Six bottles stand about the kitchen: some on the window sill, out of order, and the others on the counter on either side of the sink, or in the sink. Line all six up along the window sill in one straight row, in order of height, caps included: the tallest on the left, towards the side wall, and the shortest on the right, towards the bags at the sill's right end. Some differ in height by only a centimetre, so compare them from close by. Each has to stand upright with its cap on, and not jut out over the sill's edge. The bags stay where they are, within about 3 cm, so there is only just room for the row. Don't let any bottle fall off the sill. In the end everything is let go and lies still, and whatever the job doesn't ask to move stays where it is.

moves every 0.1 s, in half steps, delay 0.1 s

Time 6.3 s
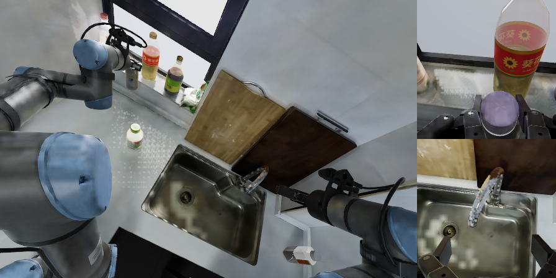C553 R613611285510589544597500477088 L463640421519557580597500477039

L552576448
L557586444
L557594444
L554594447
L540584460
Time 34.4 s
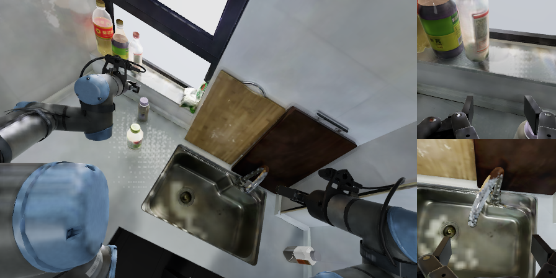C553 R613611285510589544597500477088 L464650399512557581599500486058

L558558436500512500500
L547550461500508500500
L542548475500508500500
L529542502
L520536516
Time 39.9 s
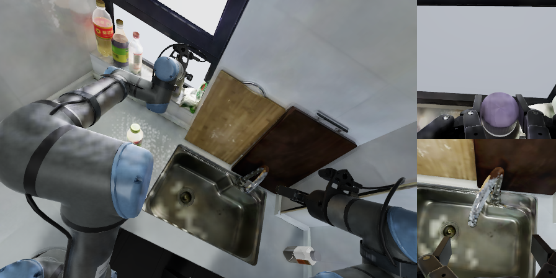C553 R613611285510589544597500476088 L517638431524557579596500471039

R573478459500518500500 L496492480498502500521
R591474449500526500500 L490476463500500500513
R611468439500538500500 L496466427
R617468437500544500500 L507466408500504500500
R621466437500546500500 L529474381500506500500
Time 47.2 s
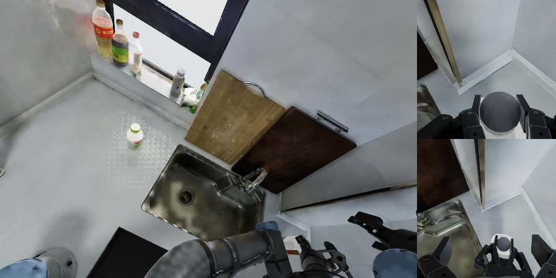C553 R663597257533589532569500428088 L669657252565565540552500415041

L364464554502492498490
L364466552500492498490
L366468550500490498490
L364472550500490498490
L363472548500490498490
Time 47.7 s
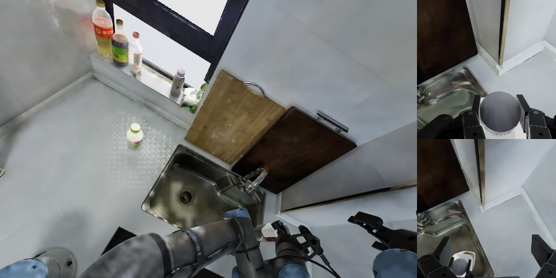C553 R663597257533589532569500428088 L639652264562565544558500419041

L364472550502490498490
L364472550502488498490
L366474554502488500490
L367474556500488500490
L380476561500490498490
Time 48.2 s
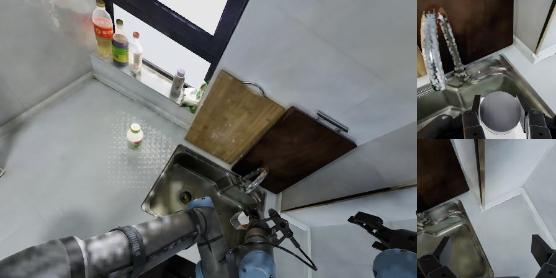C553 R663597257533589532569500428088 L605647277557565550566501425041

L390476567500490498490
L403476583502490498490
L406476594502488500490
L411478608502488500490
L412476611500488500490
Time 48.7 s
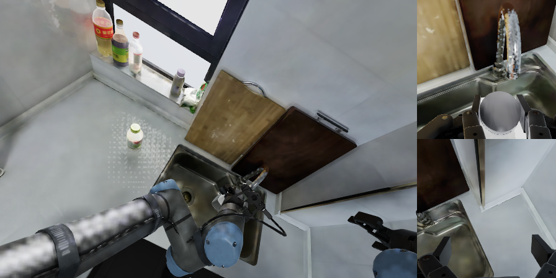C553 R663597257533589532569500428088 L582643296553565555572500431041

L413478615500488498490
L413478615500486498490
L413478617502486500490
L413476617502488500490
L414476619502488500490
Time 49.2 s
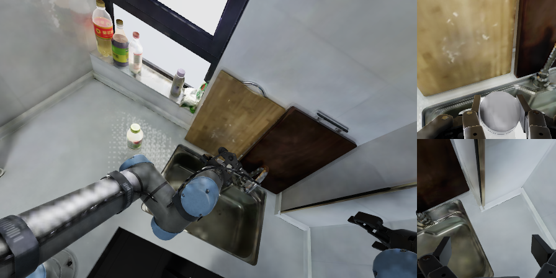C553 R663597257533589532569500428088 L562640322547565560579500438041

L414474619500488498490
L415476619500486500490
L413476617500488500490
L415478617502488500490
L413478617502488500490
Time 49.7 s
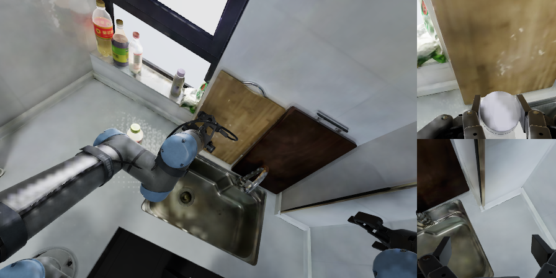C553 R663597257533589532569500428088 L544636346541565564584500446041

L415478619502488500490
L415478619500488500490
L415478619500490500490
L415478617500490500490
L414478619502490500490
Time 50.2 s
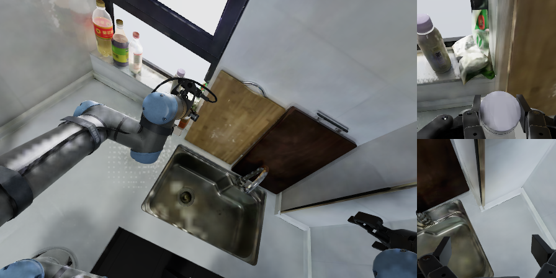C553 R663597257533589532569500428088 L525632373536565567588500453041

L415478619502488500490
L415480619502490500490
L419478618500490500490
L420480622500492500490
L425480623500490500490
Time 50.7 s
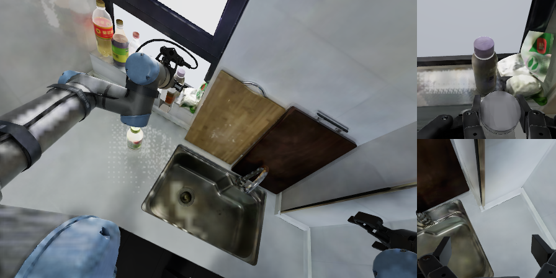C553 R663597257533589532569500428088 L506628400530565570592500461041

L425486625502492500490
L429488624502492500490
L429494626502492500490
L431496626500492500490
L438506610500494500490
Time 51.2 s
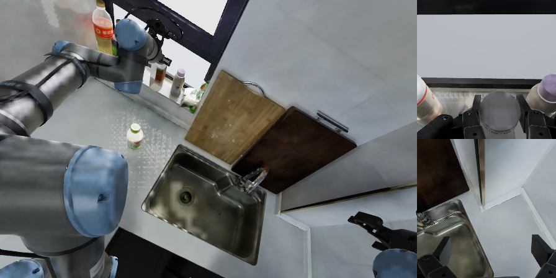C553 R663597257533589532569500428088 L489626429525564572594500467041

L447512594
L466524559500496500490
L478528540
L491526516
L496518509
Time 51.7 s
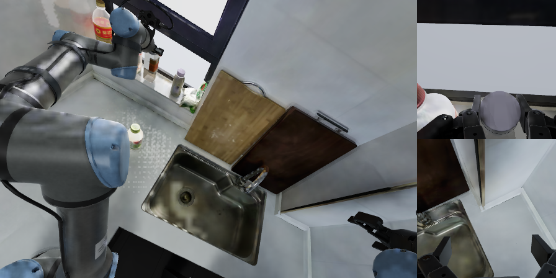C553 R663597257533589532569500428088 L480632445523565572595500470041

L498506502
hold
hold
hold
L500500500500500500520
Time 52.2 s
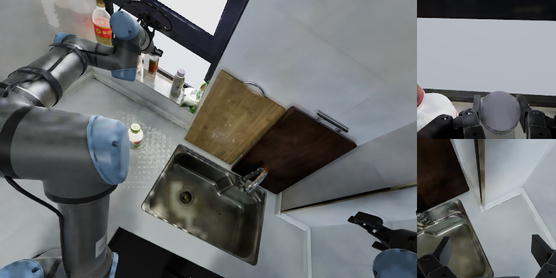C553 R663597257533589532569500428088 L480633446523565573595500470041

L500498500500500500520
L495486485500500500520
L491474469500500500513
L488472445
L490476435
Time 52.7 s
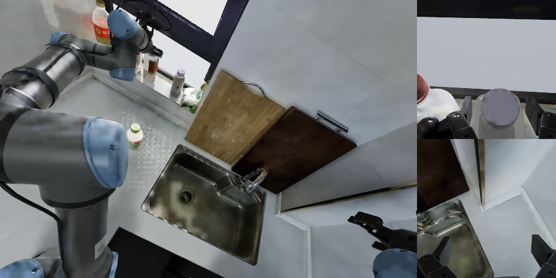C553 R663597257533589532569500428088 L479632442523565573595500470061

L490492418504498499500
L493502411
L495518393
L495524382502498500500
L494532370504498499500
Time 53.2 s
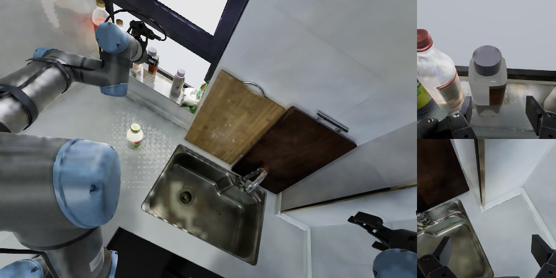C553 R663597257533589532569500428088 L477633420522564574596500471061

L496534370
L496536368506498499500
L498536367504496499500
L495538366506496499500
L496536368
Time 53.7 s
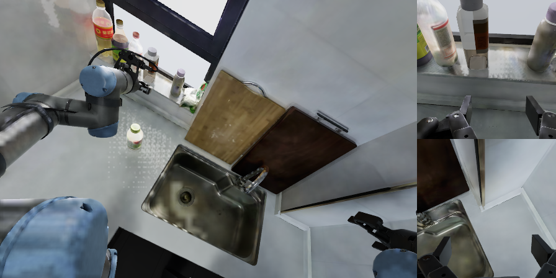C553 R663597257533589532569500428088 L476642393521562576596500473061

L496538368506498499500
L498538367504496499500
L498540367504496499500
L496540370504496499500
L496538388
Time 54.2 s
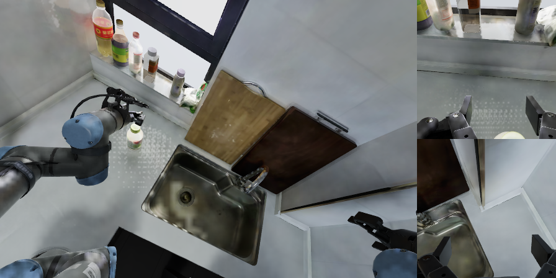C553 R663597257533589532569500428088 L475651363520559578597500476061

L499538404
L502534436502498500500
L505534456
L504530491
L508528510
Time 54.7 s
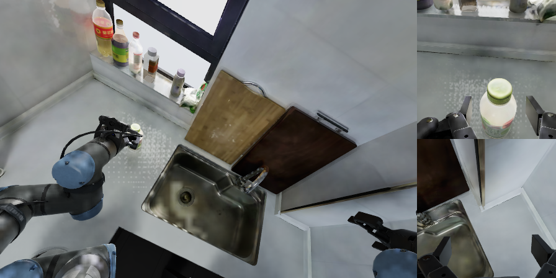C553 R663597257533589532569500428088 L475660346519558579597500477061

L505518515
L504504507
hold
hold
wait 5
L506514517
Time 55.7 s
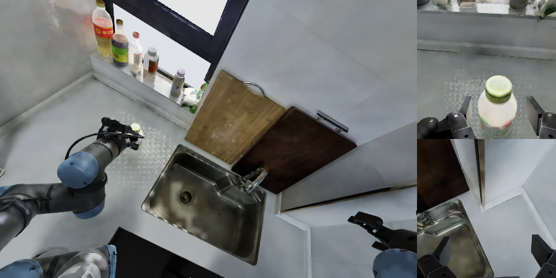C553 R663597257533589532569500428088 L476663348519558579597500477061

L512528536
L516542556
L517546560
L513538550
L510526537
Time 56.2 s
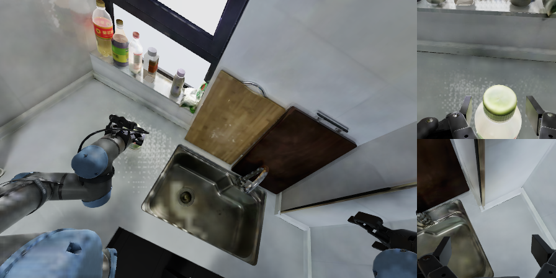C553 R663597257533589532569500428088 L479669357519558579597500477061

L504512518502500500460
L501506506502500500460
L500502498500500500460
L500502498498500500460
L500502500498500500460
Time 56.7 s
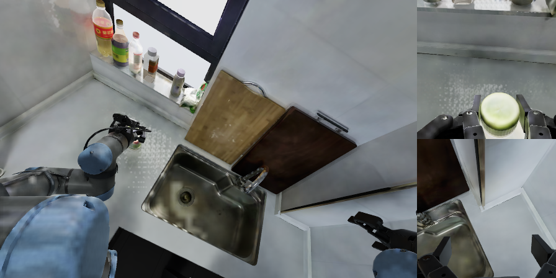C553 R663597257533589532569500428088 L480672360519557580597500477041

L500502500500500500460
L500502500500500500460
hold
hold
hold
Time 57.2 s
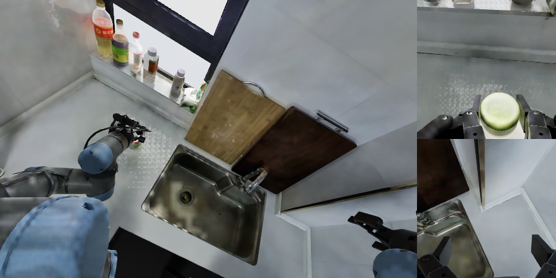C553 R663597257533589532569500428088 L480672360519557580597500477041

L500484502
L501468504
L504446520
L507440533502502500490
L513432559502504500490
L516432572
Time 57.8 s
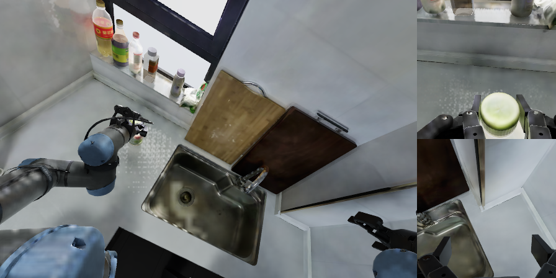C553 R663597257533589532569500428088 L480663364519558579597500477041

L521424594500506502490
L522424602500506500490
L524420611500508500490
L526422611500506500490
L525424613500506500490
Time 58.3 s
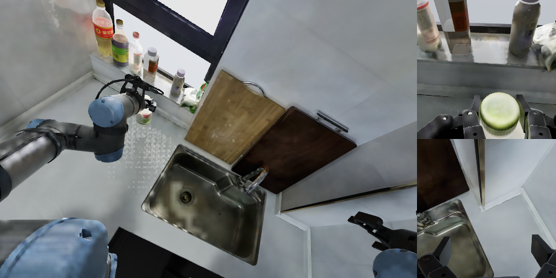C553 R663597257533589532569500428088 L485646386523558578596500472041

L525426613500506500490
L523436605502508500490
L523442597502506500490
L520460580500506500490
L517468570
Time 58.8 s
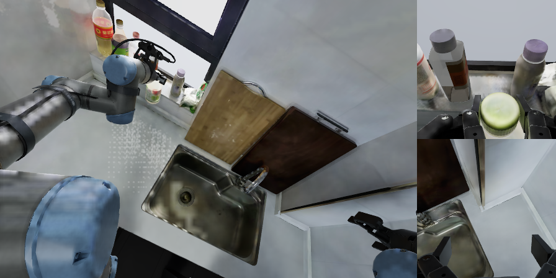C553 R663597257533589532569500428088 L490632410527557578595500468041

L517482568500504500490
L519488576
L521500579500504500490
L523506577
L523514569
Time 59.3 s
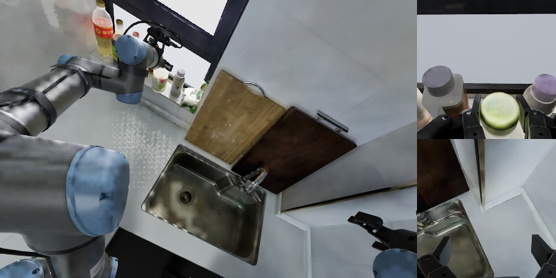C553 R663597257533589532569500428088 L495629427529558577594500465041

L524518562500502500490
L518526545
L513526532
L505524515
L502518508
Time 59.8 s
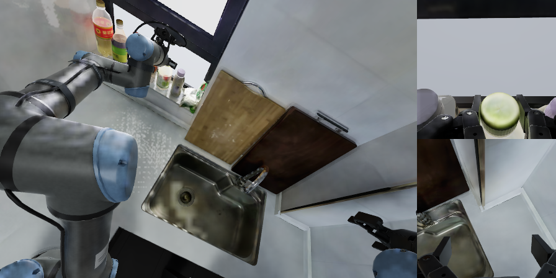C553 R663597257533589532569500428088 L499634438530558576593499464041

L500510502
L500506500
L500506500
L500506500
L500506500
L500506500
L500506500
L500506500
L500504500500500500520
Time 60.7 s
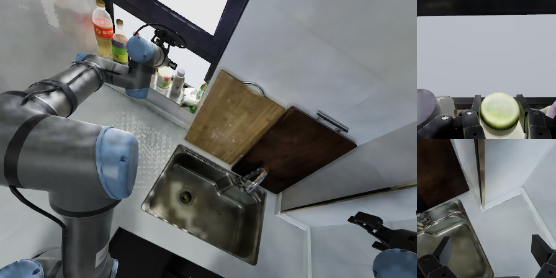C553 R663597257533589532569500428088 L499635438530557576593500464041

L500504500500500500520
L492490483500500500520
L484476465500500500513
L473462451
L466458448
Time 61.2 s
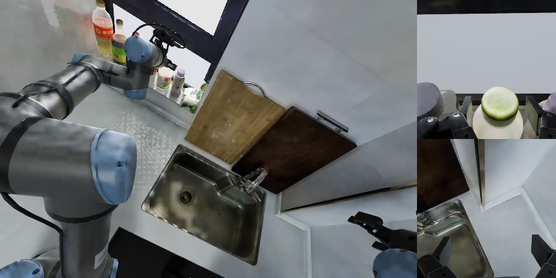C553 R663597257533589532569500428088 L497634434530558576593500464061

L448450440504498499505
L431442429506498499505
L413434419510496498511
L405430414510496498506
L401430413510496498511
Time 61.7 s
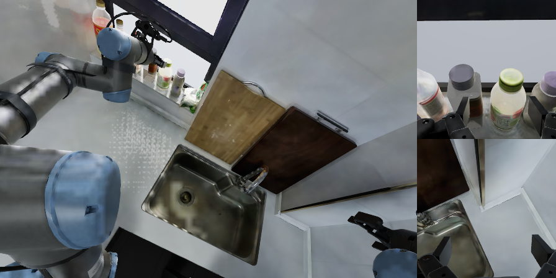C553 R663597257533589532569500428088 L481621417529554579594500466072

L401430413509496496506
L399432414509496496511
L399430414509496496506
L402432419508496498509
L408434424506496499500
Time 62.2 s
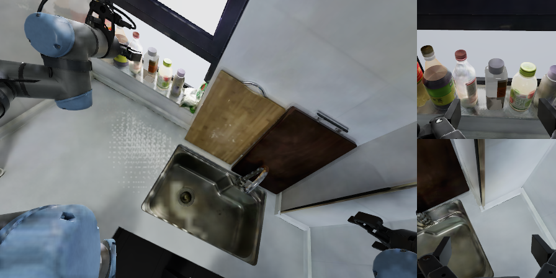C553 R663597257533589532569500428088 L461607400528548583595499469083

L426448443504498499505
L440456458
L469478480
L486488491
hold
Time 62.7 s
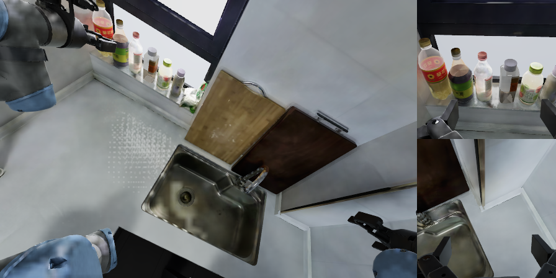C553 R663597257533589532569500428088 L447598390527546584595499470087

hold
hold
hold
hold
hold
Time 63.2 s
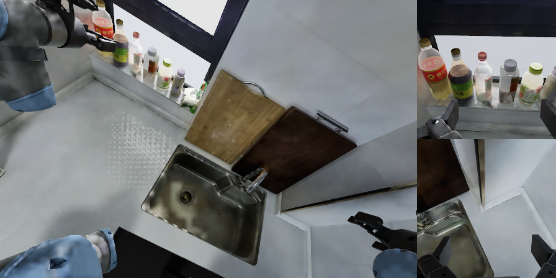C553 R663597257533589532569500428088 L447597390527546585595499470087

hold
hold
hold
hold
hold
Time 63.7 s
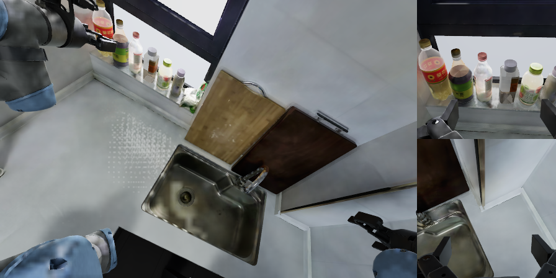C553 R663597257533589532569500428088 L447597390527546585595500470087

hold
hold
hold
hold
hold
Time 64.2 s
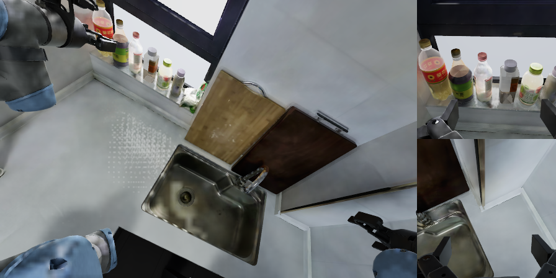C553 R663597257533589532569500428088 L447597390527546585595500470087

done
